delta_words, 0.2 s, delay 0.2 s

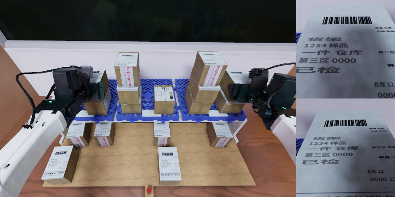R 389 380 459, 2 33 95, 100 1 -3, 77. L -237 381 462, 0 42 91, 100 0 0, 77. Camera 713, 0 70 71, 100 0 0

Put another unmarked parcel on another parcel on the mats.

R left 5 up 5 near 8 ccw 1 close 41 L right 1 up 3 near 9 cw 1 close 41
